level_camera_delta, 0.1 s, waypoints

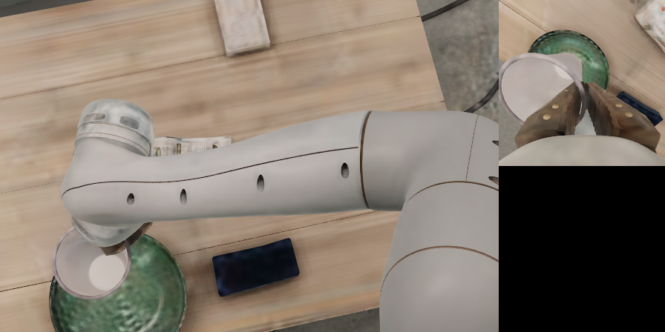R -174 1066 174, -12 99 -11, 72 16 68, 5. Camera 1242, 0 97 25, 100 0 0

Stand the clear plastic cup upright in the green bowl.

R508511478500499500497
